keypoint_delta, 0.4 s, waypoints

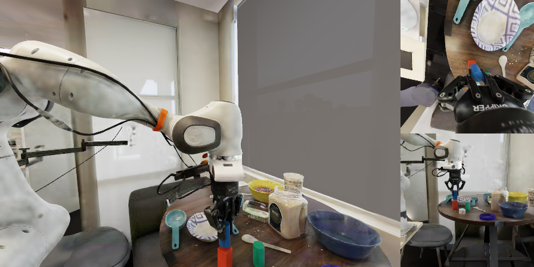R 61 297 412, 0 100 0, 72 0 70, 30. Camera 400, 0 7 100, 100 2 0

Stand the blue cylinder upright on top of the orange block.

R498501497523500519480500477
